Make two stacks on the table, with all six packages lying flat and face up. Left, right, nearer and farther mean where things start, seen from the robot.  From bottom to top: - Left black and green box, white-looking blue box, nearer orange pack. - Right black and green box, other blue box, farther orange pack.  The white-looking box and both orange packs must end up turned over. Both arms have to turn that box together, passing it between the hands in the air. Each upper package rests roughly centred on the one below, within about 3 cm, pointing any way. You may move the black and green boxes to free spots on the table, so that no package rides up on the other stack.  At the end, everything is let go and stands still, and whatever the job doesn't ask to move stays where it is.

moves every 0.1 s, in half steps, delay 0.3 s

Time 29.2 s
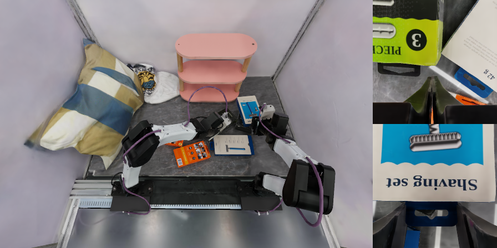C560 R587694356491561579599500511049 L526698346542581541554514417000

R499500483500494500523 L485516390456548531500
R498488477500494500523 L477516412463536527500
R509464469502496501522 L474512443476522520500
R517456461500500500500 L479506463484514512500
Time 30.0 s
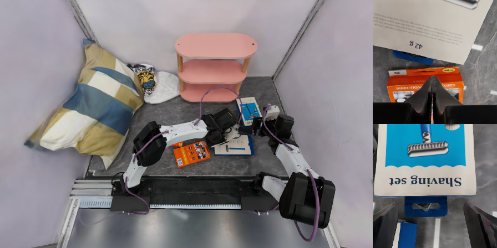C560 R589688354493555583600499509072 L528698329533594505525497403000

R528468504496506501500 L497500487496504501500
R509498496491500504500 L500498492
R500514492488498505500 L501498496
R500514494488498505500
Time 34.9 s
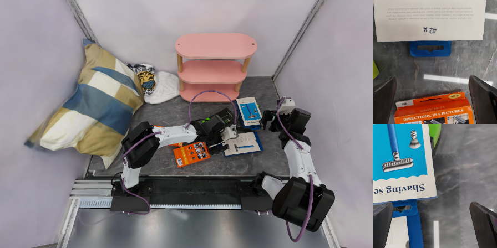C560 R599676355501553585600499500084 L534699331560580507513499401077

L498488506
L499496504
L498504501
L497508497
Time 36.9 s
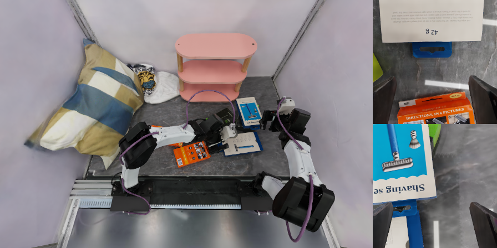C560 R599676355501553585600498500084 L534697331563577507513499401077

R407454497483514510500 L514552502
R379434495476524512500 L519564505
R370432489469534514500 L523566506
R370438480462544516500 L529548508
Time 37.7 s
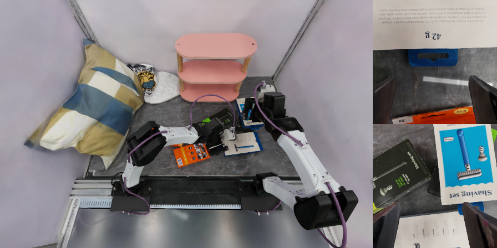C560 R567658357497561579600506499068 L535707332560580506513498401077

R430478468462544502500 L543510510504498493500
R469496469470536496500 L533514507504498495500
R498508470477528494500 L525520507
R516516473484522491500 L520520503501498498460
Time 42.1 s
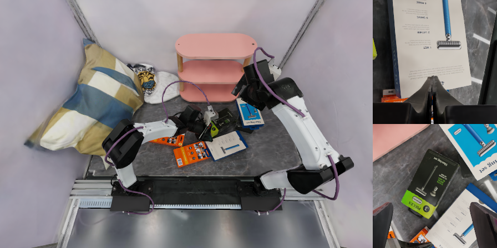C560 R560635360520569570584525451084 L527688336583556495522459411000

R507496510 L488536520560578546500
R507496510 L484530512547562538500
R507496510 L483522510537548531500
R506498510 L478514504523530521500
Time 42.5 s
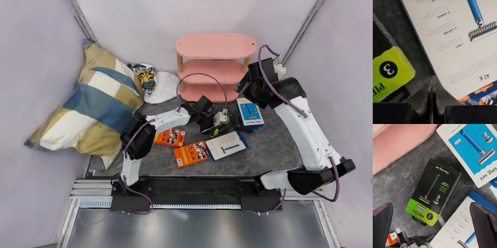C560 R562633362521567572582528450084 L530692344568572487491491401000

R504498507 L482506503515518514500
R500500506 L489500501508510508500
R501500504 L496496501505506505500
R499502504 L500496500503504503500
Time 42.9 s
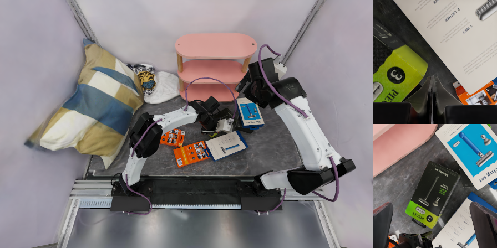C560 R562633362522566572582527450084 L529695345555582486469505405000

R499502504 L500496500
hold
hold
hold
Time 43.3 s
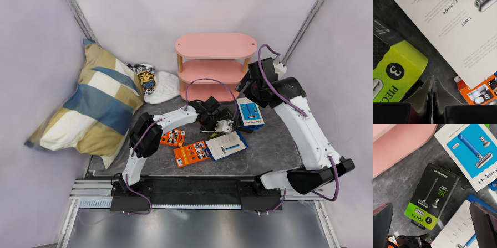C560 R563633363523566572582526449084 L528695345553584487466507406000

R498496499
R498496499
hold
hold
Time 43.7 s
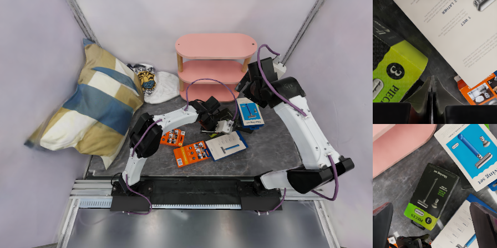C560 R563634363523566572582526449084 L528695345552584487465507407000

hold
hold
L502506501
L502512501
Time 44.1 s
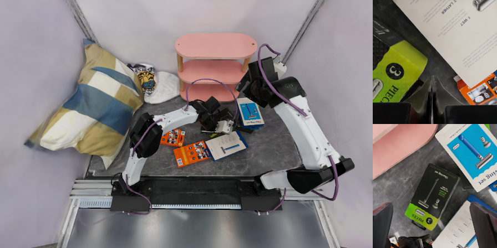C560 R563633363523565572582527450084 L528695345552584487465507407000

L502528499
L504544499
L505552495
L503558490
L504548478
L508530471
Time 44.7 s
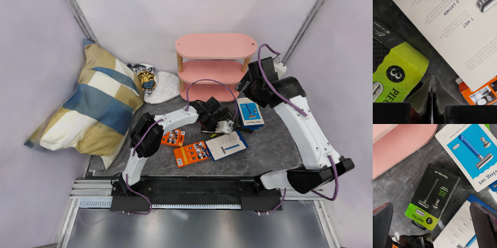C560 R563633363523565572582527450084 L529697345552584487465507407000

L512518456
L513510446
L516502436
L517488430
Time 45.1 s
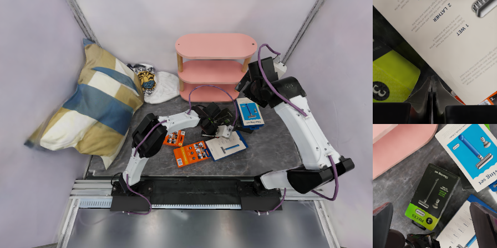C560 R563633363523565572582527450084 L529703343551585486463507407000

L521474431502496492500
L522464436503494490500
L520462452503492488500
L516464465503492490500
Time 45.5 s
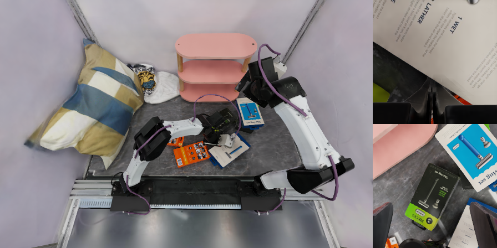C560 R563633363523565572582527450084 L531709332547586484462504408000

L507464490503492490500
L500464508502492492500
L494448523503490490500
L491432531503488490500
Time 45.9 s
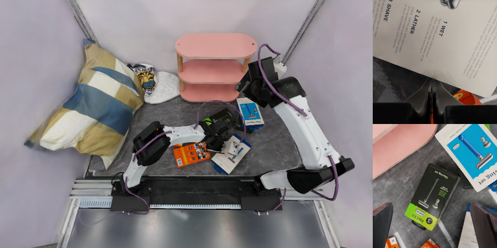C560 R563633363523565572582527450084 L534707324548586484462504408000

L492412514503472488540
L491396502502456486540
L492398475501428482540
L488418447499408481539
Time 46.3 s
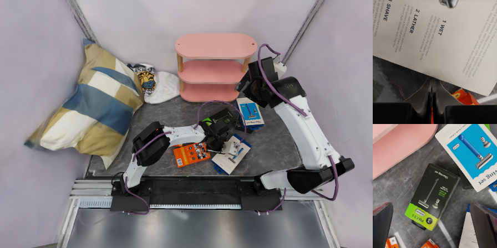C560 R563633363523565572582527450084 L534706324548586484463504407003

L488454424495394480536
L498476418496384478522
L500492434497378474500
L500498448500374471500
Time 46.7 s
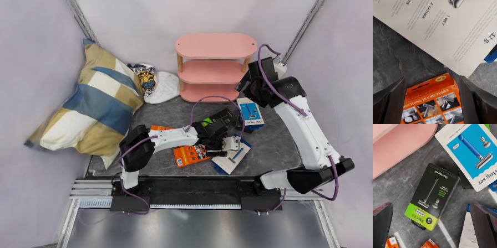C560 R563633363523565572582527449084 L531695319553585500490506401065

L499498466500388469500
L499496481502402469500
L499488502503428474500
L498488514504448478500
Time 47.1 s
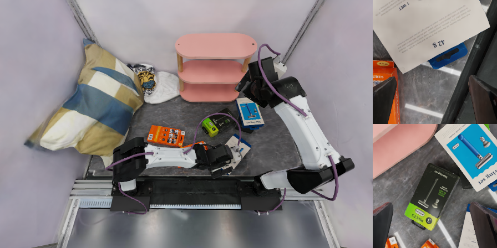C560 R563633363523565572582527449084 L530697303549584524536505407077

L497490520504466485500
L495492517505478489500
L496492513505486491500
L497494512505488491500
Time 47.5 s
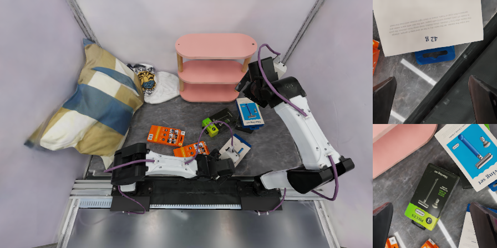C560 R563633363523565572582527449084 L530697300546580539562502422077

L497494510504490493500
L495494509504492493500
L498490506504496495500
L501488504502498494500
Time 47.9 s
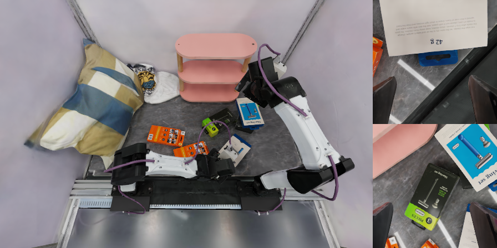C560 R563633363523565572582527449084 L530698301545579542566502425077

L504484501
L504486499
L502494501
hold
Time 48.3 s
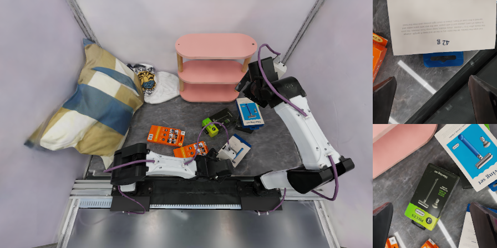C560 R563633363523565572582527449084 L530698302545578544569502427077

L498506499
L498506499
L498506499
L498504499
